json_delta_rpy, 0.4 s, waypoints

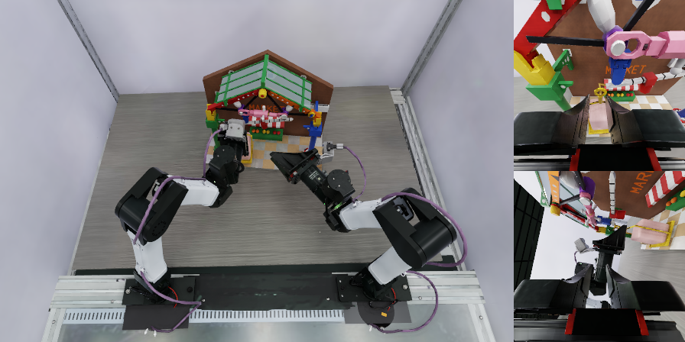R 318 -36 213, 76 63 15, 19 0 -98, 29. L 452 76 162, 99 -12 3, -12 -99 -1, 29. Camera -162 7 966, 50 1 -87, -1 -100 -2

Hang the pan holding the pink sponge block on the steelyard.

{"right": {"position": {"x": -0.1, "y": -0.1, "z": 0.0}, "rotation": {"roll": 0.1, "pitch": 0.0, "yaw": 0.0}, "grip": 0.40}, "left": {"position": {"x": -22.4, "y": 3.6, "z": 1.6}, "rotation": {"roll": -0.1, "pitch": -0.1, "yaw": 0.0}, "grip": 0.35}}
